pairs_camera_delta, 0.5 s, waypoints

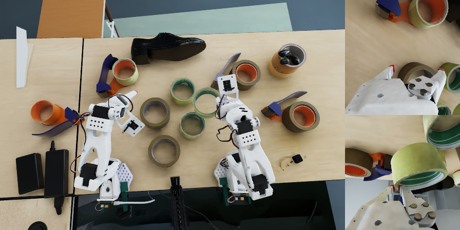R 137 -49 601, -15 -49 86, -98 20 -6, 6. L -150 -28 610, 4 -10 99, 72 -69 -10, 67. Camera 696, 2 -26 -96

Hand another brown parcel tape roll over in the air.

R: position x=+0 y=+0 z=+0 rotation rx=-0.1 ry=+0.0 rz=-0.1 grip=-6 | L: position x=+46 y=+23 z=-4 rotation rx=+2.7 ry=+2.1 rz=+32.9 grip=+1
